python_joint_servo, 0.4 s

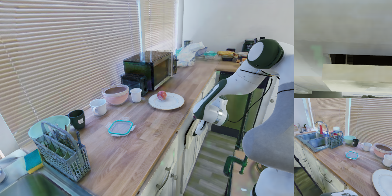R joints -88 40 31 -132 8 179 -26, 350 -426 68, 37 0 -93, 0 -100 -1, 0. Camera 193 469 813, 44 -77 -46, -88 -47 -5
arm.servo_j([-1.539, 0.694, 0.545, -2.312, 0.132, 3.125, -0.460])
arm.gripper.move(0.000)

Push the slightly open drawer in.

arm.servo_j([-1.453, 0.716, 0.503, -2.267, 0.147, 3.149, -0.406])
